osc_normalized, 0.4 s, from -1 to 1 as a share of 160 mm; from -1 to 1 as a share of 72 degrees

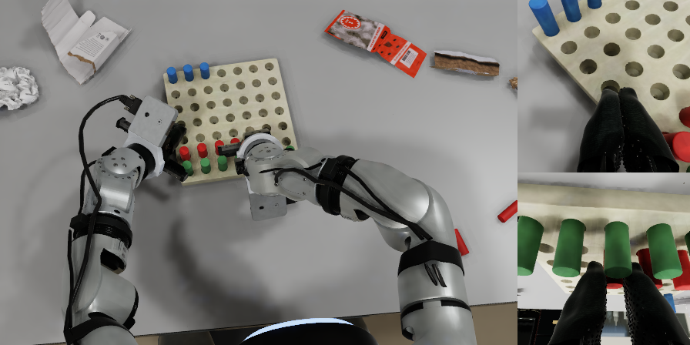R 382 -4 37, 53 5 -85, -9 100 0, 12. L 424 107 24, 64 -48 -60, -61 -79 -1, 0. Camera 7 31 963, 34 -4 -94, -11 -99 0

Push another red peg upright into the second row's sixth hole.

[-0.003, -0.001, 0.051, 0.000, 0.000, 0.000, 0.31, 0.000, 0.003, 0.000, 0.004, 0.000, 0.003, 1.00]
